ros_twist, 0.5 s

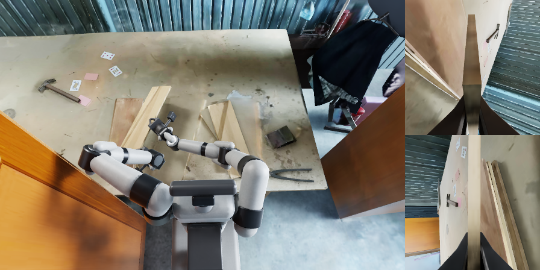R 511 264 150, 75 56 -36, -15 -38 -91, 10. L 329 324 155, 56 72 -41, 15 39 91, 10. Camera -184 -4 1292, 46 0 -89, -3 -100 -2

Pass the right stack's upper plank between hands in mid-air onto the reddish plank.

right_twist: {linear: {x: 0.003, y: -0.004, z: -0.001}, angular: {x: -0.01, y: -0.01, z: -0.01}}
right_gripper: {position: 0.000}
left_twist: {linear: {x: 0.000, y: -0.001, z: -0.002}, angular: {x: 0.00, y: 0.01, z: 0.00}}
left_gripper: {position: 0.000}
